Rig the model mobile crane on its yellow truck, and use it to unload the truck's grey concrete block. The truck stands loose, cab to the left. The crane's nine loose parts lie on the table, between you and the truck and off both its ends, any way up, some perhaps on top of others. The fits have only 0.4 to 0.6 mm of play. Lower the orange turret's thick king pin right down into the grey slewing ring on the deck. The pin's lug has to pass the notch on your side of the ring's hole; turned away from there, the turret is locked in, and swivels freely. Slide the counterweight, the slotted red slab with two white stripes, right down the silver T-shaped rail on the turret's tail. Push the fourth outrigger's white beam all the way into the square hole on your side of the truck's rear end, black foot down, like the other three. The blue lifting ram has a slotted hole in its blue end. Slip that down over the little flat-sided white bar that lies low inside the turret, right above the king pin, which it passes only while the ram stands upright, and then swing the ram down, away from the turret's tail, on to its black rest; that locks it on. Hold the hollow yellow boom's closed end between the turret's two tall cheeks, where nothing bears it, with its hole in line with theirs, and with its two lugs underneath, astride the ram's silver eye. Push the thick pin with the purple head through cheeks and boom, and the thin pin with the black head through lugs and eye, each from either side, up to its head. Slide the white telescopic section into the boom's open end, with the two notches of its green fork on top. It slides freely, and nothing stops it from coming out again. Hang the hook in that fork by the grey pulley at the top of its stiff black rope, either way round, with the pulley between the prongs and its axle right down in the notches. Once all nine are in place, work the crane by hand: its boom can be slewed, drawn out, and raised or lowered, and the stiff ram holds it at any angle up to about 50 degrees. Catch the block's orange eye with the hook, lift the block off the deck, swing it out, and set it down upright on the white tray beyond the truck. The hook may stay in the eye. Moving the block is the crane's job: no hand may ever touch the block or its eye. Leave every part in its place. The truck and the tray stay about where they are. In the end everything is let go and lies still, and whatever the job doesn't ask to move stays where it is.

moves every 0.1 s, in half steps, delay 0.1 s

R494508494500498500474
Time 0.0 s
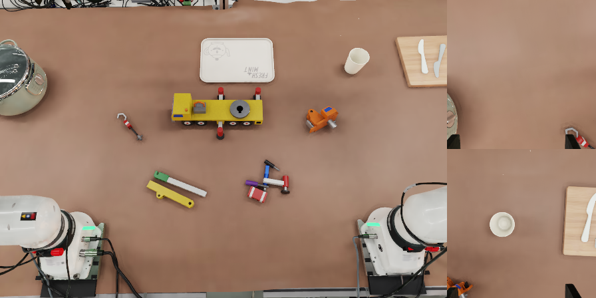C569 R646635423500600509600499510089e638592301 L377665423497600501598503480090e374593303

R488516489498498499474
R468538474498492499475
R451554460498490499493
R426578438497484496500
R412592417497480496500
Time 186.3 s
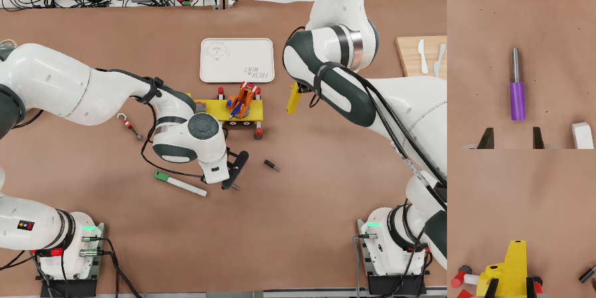C569 R559693370501600501516501401027e599596260 L496741316506600496448500415038e398602312

hold
hold
hold
hold
hold
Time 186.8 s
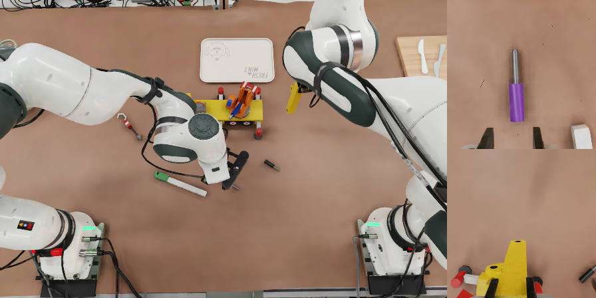C569 R559693370501600501516501401027e599596260 L496741315506600496449499414038e398603313

L505508496500498496500
L510518494498496492500
L518542487493494487500
L523564483491494484500
L518572483491496486500
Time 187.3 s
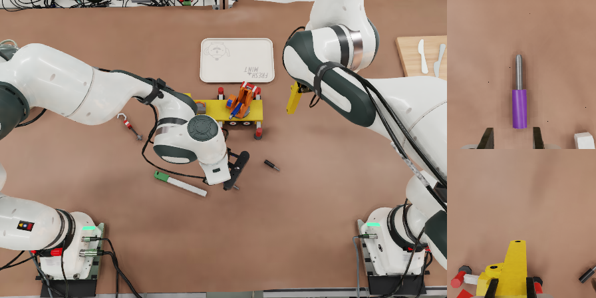C569 R559693370501600501516501401027e599596260 L498744315511599495451501413038e400605314

L514572482493498492500
L509554487496500495500
L512536495
L512516502
L511504506
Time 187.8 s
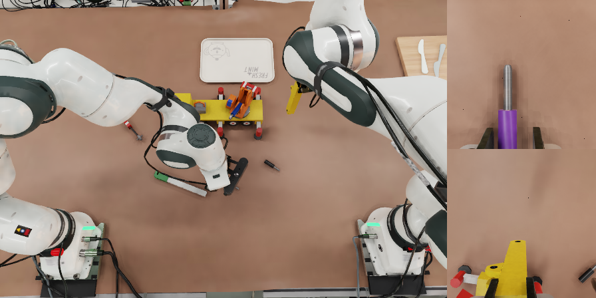C569 R559693370500600500516500401027e599596260 L499755312512599492451499413038e404610319

L507498508
L505498507
L502500505
L500500504
hold
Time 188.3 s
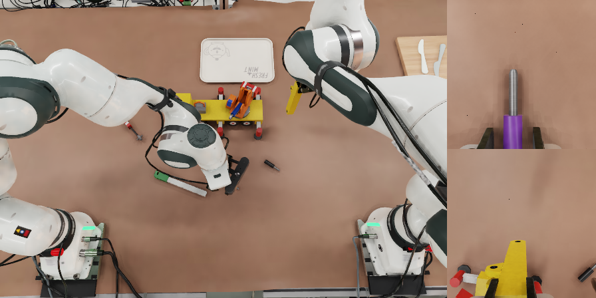C569 R559693370500600500516500401027e599596260 L500755312514599492451500413038e405611319

L497498501
L497498501
L497498501
L496498503
L496498503
L496498503
L496498503
L496498503500500500462
L497498501500500500462
L496498500500500500463
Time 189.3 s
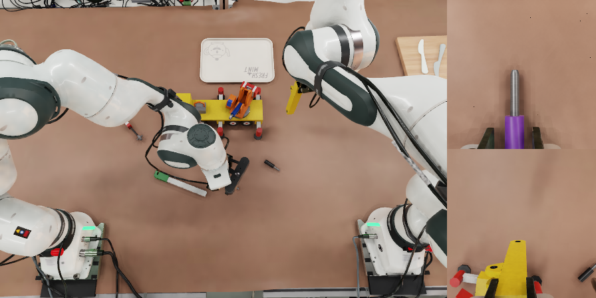C569 R559693370500600500516500401027e599596260 L501754313515599493451501413021e405611319

L495500497499500502480
L495500497499500502484
L495500497499500502484
L495500497499500502484
L495500497
L495500497
L495500497
L495500497
L496488498
L496476498
L499444497
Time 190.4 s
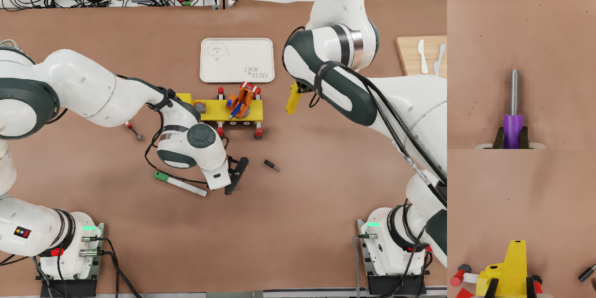C569 R559693370500600500516500401027e599596260 L500754313514599493451500413016e404609318

L503416499
L503414504
L499424506
L497452505
L501474503
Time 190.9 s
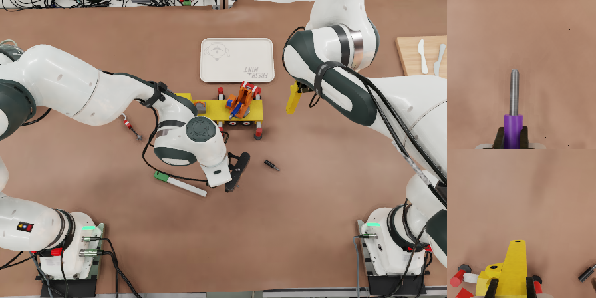C569 R559693370500600500516500401027e599596260 L499742313513599493452500412016e400605314

L504486500
L509490500
L512490499
L512490502
L512490502
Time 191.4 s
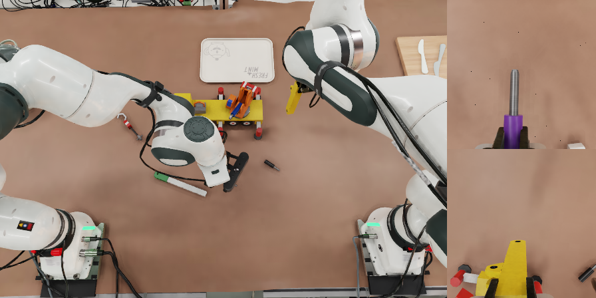C569 R559693370500600500516500401027e599596260 L498742312513599493452500412016e398603313

L512492504
L512492504
L510494503
L508498502
L504500500
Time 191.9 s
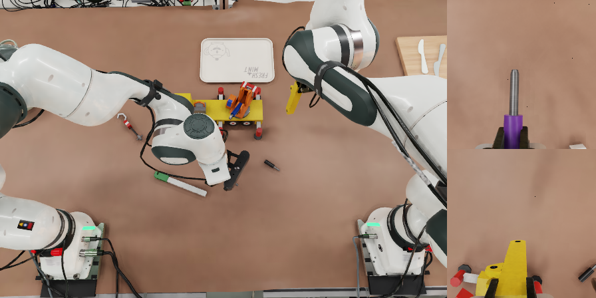C569 R559693370500600500516500401027e599596260 L499740313514599492451500413016e398603313

hold
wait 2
L501490503
L499480506
L495448518501500498490
L488420532504500497490
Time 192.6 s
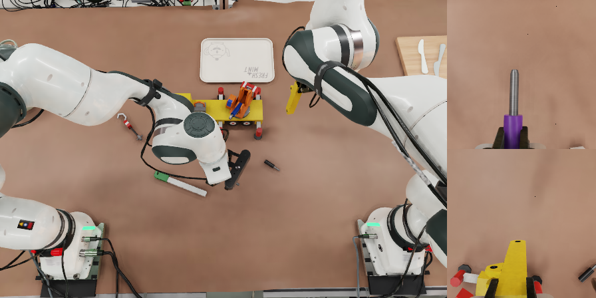C569 R559693370500600500516500401027e599596260 L501738313515598491451499413016e396601311

L475388559508500498490
L462370580512498499490
R496502500504494497490 L455370603516498499490
R492502498505488496490 L449378618519498499490
R476504494515470490490 L451398635518498496490
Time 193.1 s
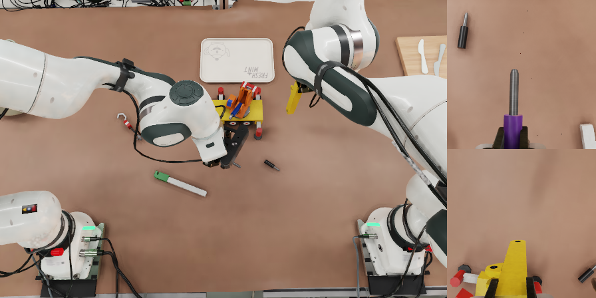C569 R559693370501600501518501402027e599596259 L499714326521597494452505413016e385595305

R462506491522456484490 L458412648517498493490e446488483
R446510487531436476490 L468432659515496492490e456504515
R440516482537424468490 L477444667513498489490
R441518480540416458490 L488468672514498487490
R446520483542414450490 L495490676515500485490
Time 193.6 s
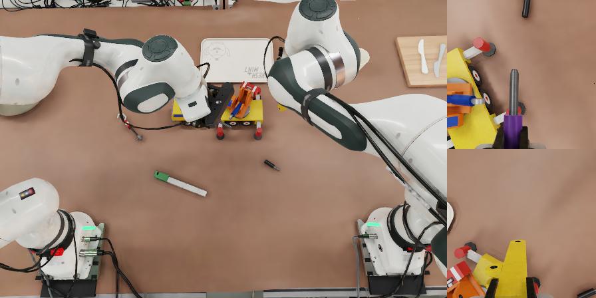C569 R547693368508598518557510418027e598598254 L492702355527596505455517413016e378593302

R448518486540414442490 L506522673513500484490
R453516491540416437490 L518550663509502482490
R451512494536418431490 L532584648507504483490
R448508495534422427490 L543608636504504484490
R443504497530426421490 L550620610502504488490
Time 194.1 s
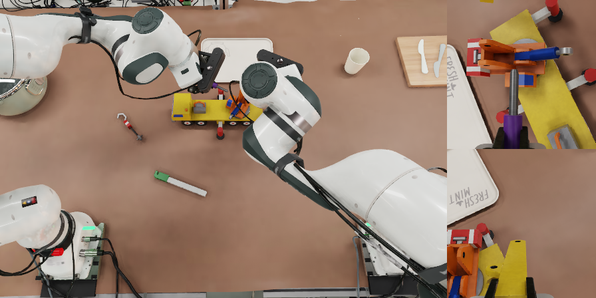C569 R534697362523585547593494464027e592606243 L492708386535593515458530415016e378601315

R439504499530428418490 L552622591501502489490
R438504506526434412490 L546600563501502494490
R442506508524440408490 L537576546
R441508509522446403490 L524546531
R437508508521452400490 L513526523
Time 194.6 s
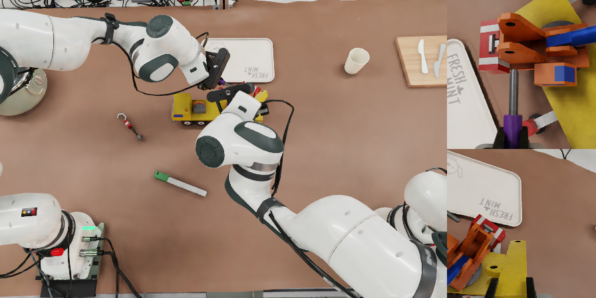C569 R521697358534562571585448505027e583618235 L498723396540591514457531415016e382614329

R435508507520458398490 L505516516
R432510505518462397490 L500516513
R429512506515468395490 L499520511
R430514504515474395490 L500520509
R445538509513484416490 L501520507
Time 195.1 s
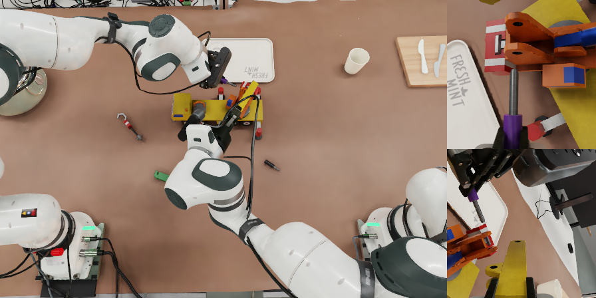C569 R508698355542530586533407517027e573634234 L499724398539591515457533416016e383615331

R459562512510490438490 L503516504
R478566516508496464490 L504510502
R492558519507500479490 L504506502
R501534516507502488490
R504518514504502493490
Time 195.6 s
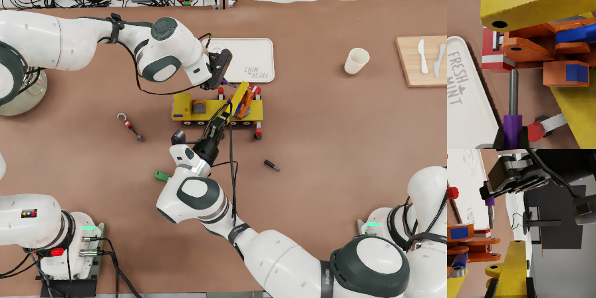C569 R503708355543516589509401514027e566647235 L499726398539591515458532415016e383617332

R505510512501502494490 L497496501
R506508510 L496496498
R508508511 L496498498
R510510512 L496498498
R508510511 L496498498
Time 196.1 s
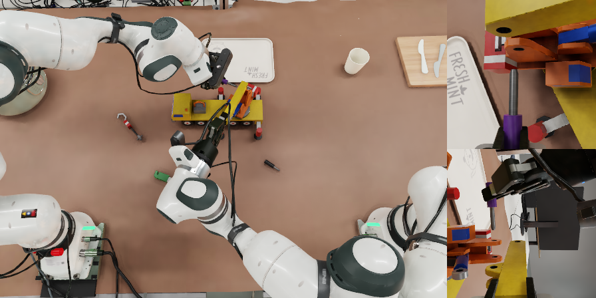C569 R503708355543516589507401514027e566649236 L499726399539591515458533415016e383617332

R505510507 L496498498
R503508504 L496498498
R500506500 L496498498
R499504497 L496496498
L496496498
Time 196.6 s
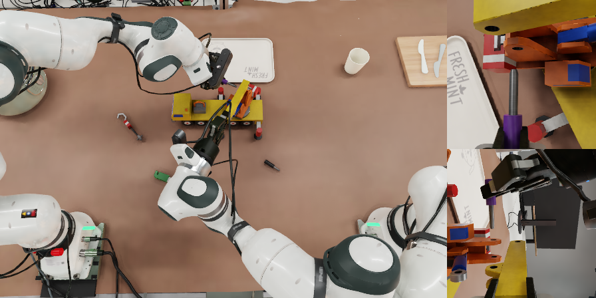C569 R503709356544514589506401513027e565651236 L499726399539591515458532415016e383617332

L496496498
L496496498
L496498498
hold
hold
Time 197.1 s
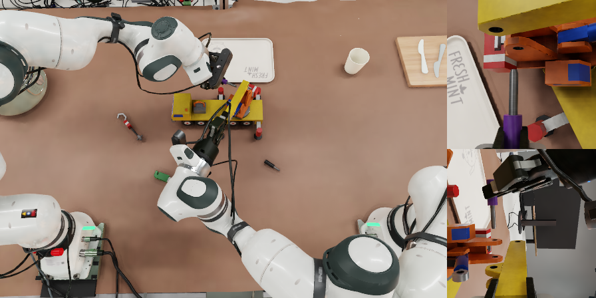C569 R503709356544514589506401513027e565651236 L499726399539591515458532415016e383617332

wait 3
R500502500500502500490 L501502494
R498508499500504500490 L505502491501498503490
R496514498 L505502491
R493518501501504498490 L504500493
R492518502
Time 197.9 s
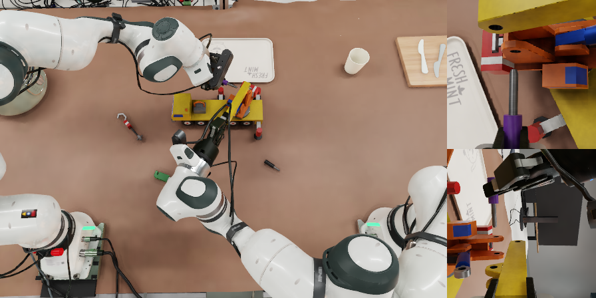C569 R504710355546515588507401514027e565651237 L500726397538591515458532415016e384617332

R492514502
R494510503 L497502505
R495508502 L497504505
R495506502 L498504504
R495506502
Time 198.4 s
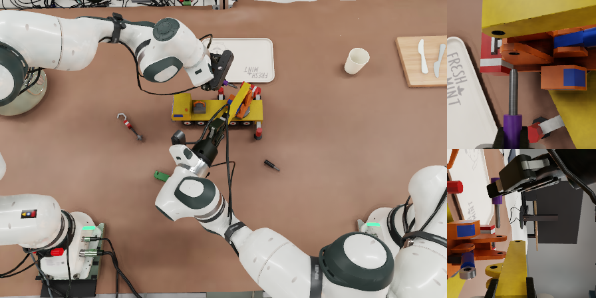C569 R503711356546515587506401513027e564653238 L499726397538591516458532415016e384616331

R495506502
R496504503
hold
hold
hold
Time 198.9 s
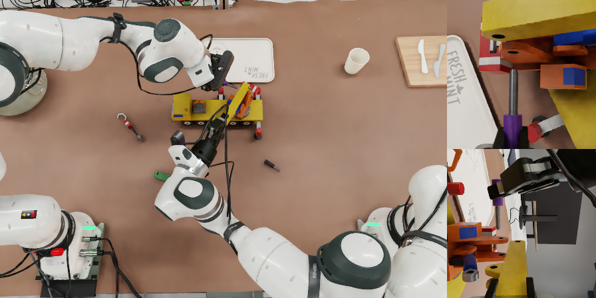C569 R503712356546514587506401513027e564654238 L499726397537591516458532415016e385616331

hold
hold
R503500499
R505500498498502504490
R505500498
R503500499
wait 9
R501508498
R501514498
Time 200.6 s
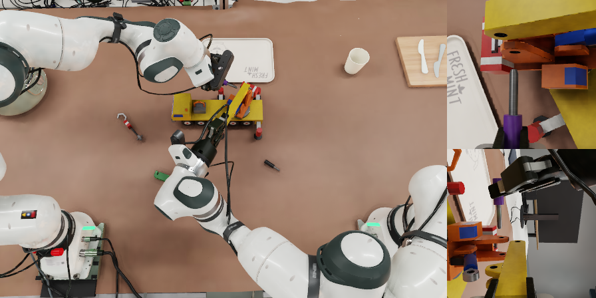C569 R503712356547515587507401513027e564654238 L500726397537591516458532415016e385616331

R503518499
R501522498
R500526500
R500530500
R500524500
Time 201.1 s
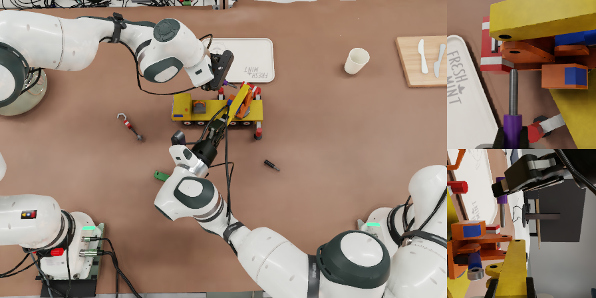C569 R503714356547516587507401514027e563654238 L500726397537591516458532415016e385616331

R499518502
R498512504
R496512503
R496512503
R496510503
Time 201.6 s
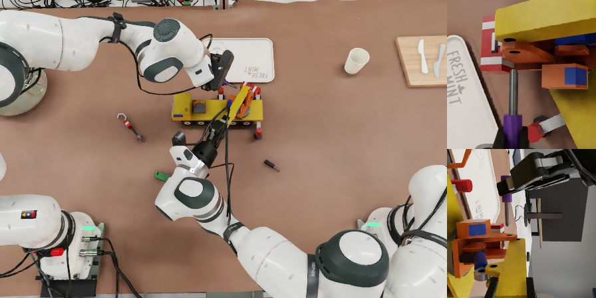C569 R503715355547516586508401514027e563654239 L500726397537591516458532415016e385616331

R496506503
R496502503
R496500503
hold
R496498503
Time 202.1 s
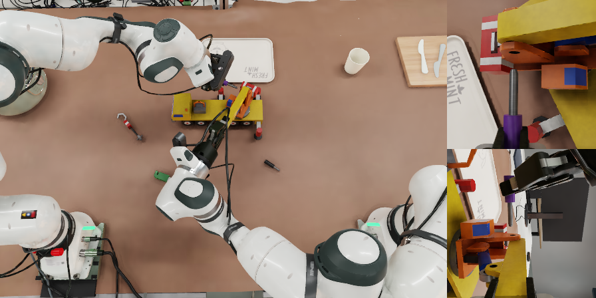C569 R503716356547516587507401514027e563655239 L500726397537591516458532415016e385616331

R497496501
R497496501
R497496501
R497496501
R499496502
hold
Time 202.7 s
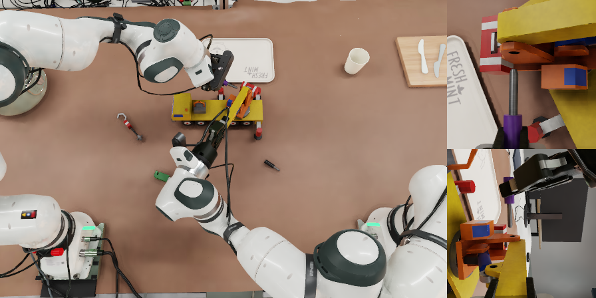C569 R503716356547516587508401514027e563655239 L500726397537591516458532415016e385616331

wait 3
R500506500
R501510498
R501514498
R501516498
R502514496
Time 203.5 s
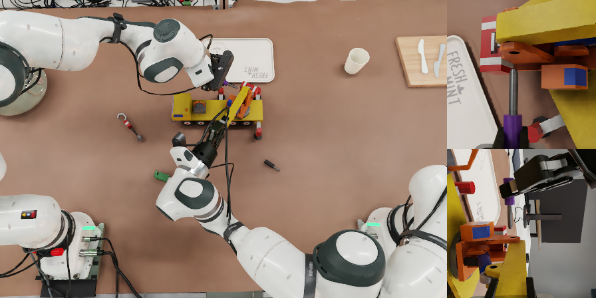C569 R503717356547515587507401513027e563656239 L500726397538591516458532415016e385616331

R500510496
R500508496
R500506496
R500506496
R500506496
R502504496
R502504496
R502504496
R503502499
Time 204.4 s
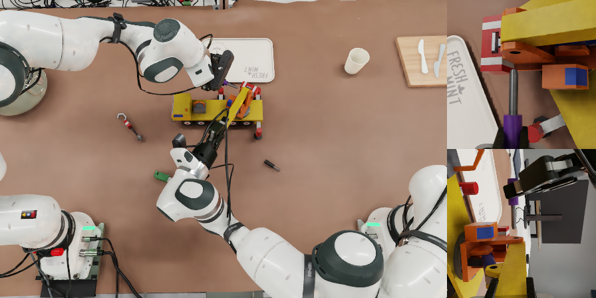C569 R503718356547515587507401513027e563657239 L500726397538591516458532415016e385616331

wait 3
L505500496
L510502494501502498490
L511502492
L511502492
L508500493
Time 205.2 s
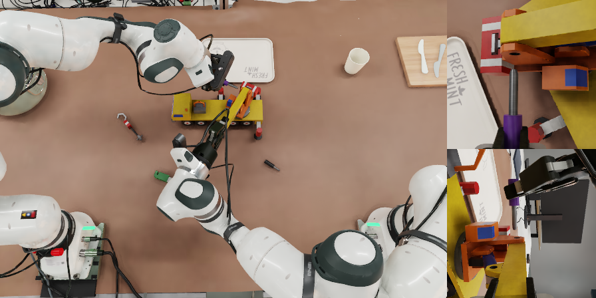C569 R503718356547515587507401513027e563657239 L500726397538591516458533416016e385616331

L507500495
L505500496
L504500497
hold
hold
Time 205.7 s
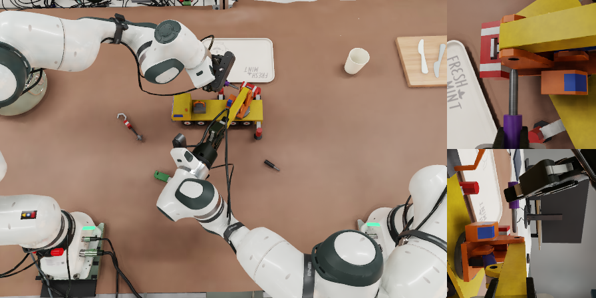C569 R503718356547515587507401513027e563657239 L501726397538591516457533416016e385616331

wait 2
L501498498
L502496496
L505494496
L505494496
L504494497
L501494498
L500494500
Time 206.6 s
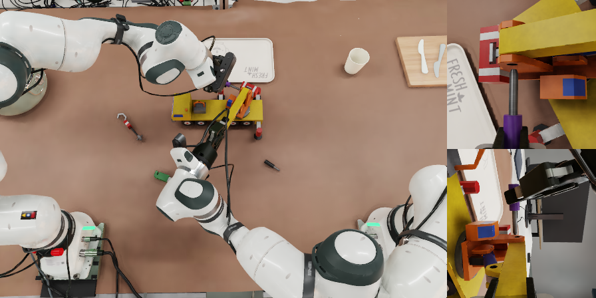C569 R503718356547516587508401514027e563657239 L502726396539591516457533416016e385617331

L500494500
L500494500
L500494500
L500494500
L497496501
L497496501
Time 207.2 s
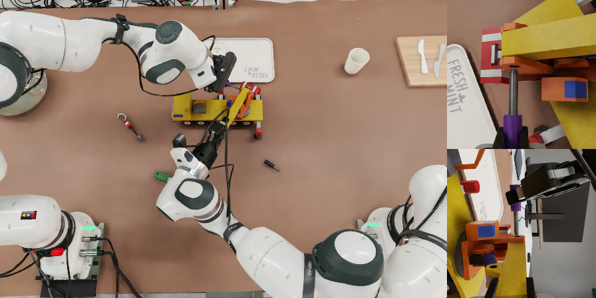C569 R503718356547516587508401514027e563657239 L502725396539591516458533416016e386616331

L496498500
L496498500
L496498498
L496498498
L500498496
L506498494
L509500491
L515500490
L514500491
L515500492
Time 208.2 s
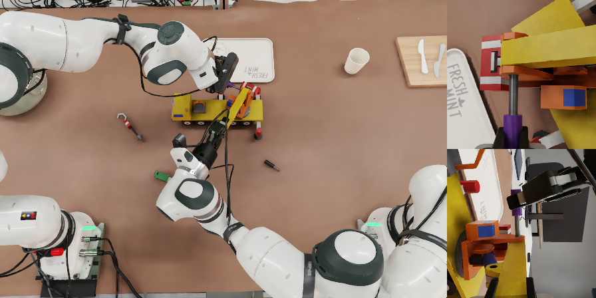C569 R503718356547516587508401514027e563657239 L504725394539591516458533415016e386616331

L510500498
L508502498
L505502498
L504502500
hold
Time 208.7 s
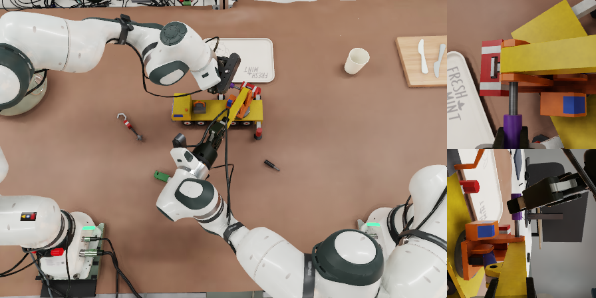C569 R503718356547515587507401514027e563657239 L505725394539591516458533415016e387616331

hold
hold
hold
hold
L495502504
L494502503
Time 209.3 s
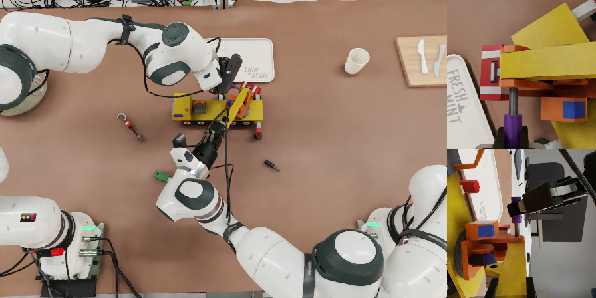C569 R503718356547515587507401514027e563657239 L506725394539591516458533416016e388617331

L495502504
L496502503
L500500500
L504500497
L507500495
L511500492
L511500492
L511500492
L507500495
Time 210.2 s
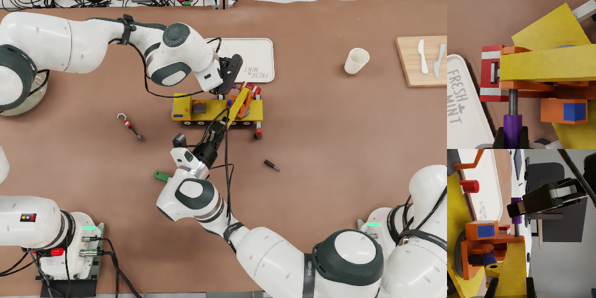C569 R503718356547515587507401514027e563657239 L507725393538591517458533416016e389617331

L505500496
L505500496
L505500496
L505500496
L505500496
L504500497
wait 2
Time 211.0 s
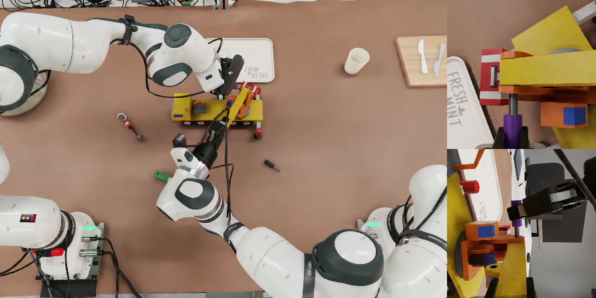C569 R503718356547515587507401514027e563657239 L508725393538591517458533416016e389617331

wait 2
L498500499
L498500499
L498500499500500500514
L498500499500500500512
L498500499500500500512
L497498501
L497498501
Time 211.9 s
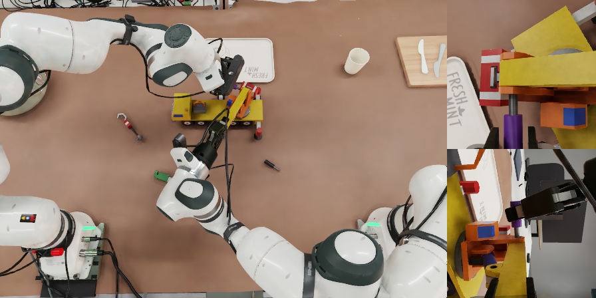C569 R503718356547515587507401514027e563657239 L508725393538591517458533416028e389617331

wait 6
L489500503
L483500507
L465502515
L453502520
L459502514
